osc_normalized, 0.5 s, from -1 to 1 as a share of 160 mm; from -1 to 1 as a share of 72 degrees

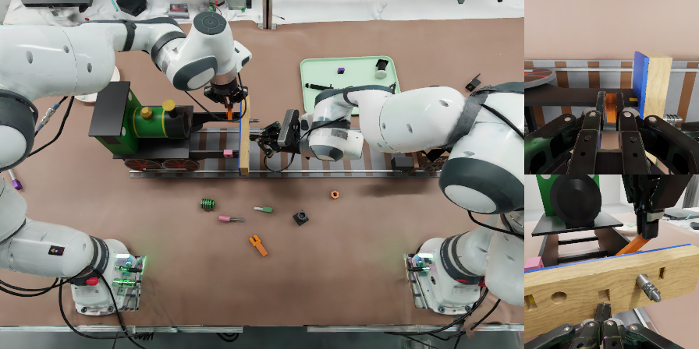R 383 56 124, 28 88 -38, 95 -30 1, 0. L 469 133 189, 8 0 -100, 0 -100 0, 11. Camera -92 21 1039, 35 1 -94, 0 -100 -1

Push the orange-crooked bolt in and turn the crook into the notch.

[0.000, 0.000, 0.000, 0.000, 0.000, 0.000, 1.00, 0.046, -0.001, -0.073, 0.005, 0.199, -0.002, 0.99]
